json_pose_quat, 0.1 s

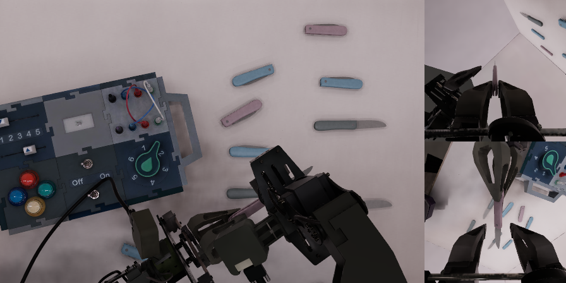R 267 -165 226, 4 2 -100, 86 50 4, 46. L 238 -112 198, 50 -86 0, 58 34 -74, 8. Camera 301 -4 844, 8 -11 -99, -4 -99 11
{"right": {"position": [0.267, -0.165, 0.226], "rotation": [0.014, 0.497, 0.867, 0.017], "gripper": 0.046}, "left": {"position": [0.238, -0.112, 0.198], "rotation": [0.419, 0.073, 0.702, -0.572], "gripper": 0.008}}

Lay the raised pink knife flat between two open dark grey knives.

{"right": {"position": [0.261, -0.153, 0.217], "rotation": [0.003, 0.497, 0.868, 0.001], "gripper": 0.047}, "left": {"position": [0.238, -0.113, 0.198], "rotation": [0.341, -0.018, 0.708, -0.618], "gripper": 0.000}}
